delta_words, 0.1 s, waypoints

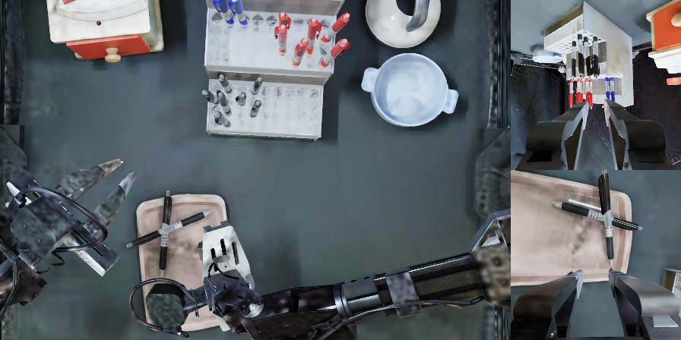R -61 768 -107, -37 89 26, -13 -33 93, 26. L -165 638 11, 63 39 67, -73 -2 69, 15. Camera 852, 1 100 2, 100 -1 0

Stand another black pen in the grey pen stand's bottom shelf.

R left 23 down 2 away 13 tipnear 1 open 1 L right 4 up 3 near 4 tipaway 0 close 1
